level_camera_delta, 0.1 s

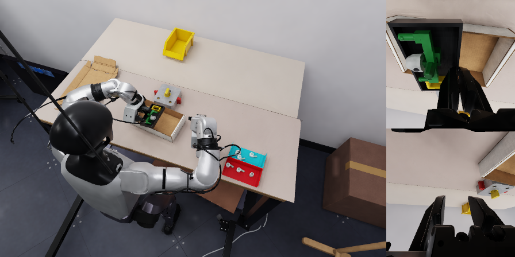R 29 794 499, 7 77 63, -99 -1 12, 33. L -198 839 569, 22 97 11, -91 17 38, 3. Camera 937, 0 86 50, 100 0 0

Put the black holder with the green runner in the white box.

R500500500500500500499 L524501499502498502497
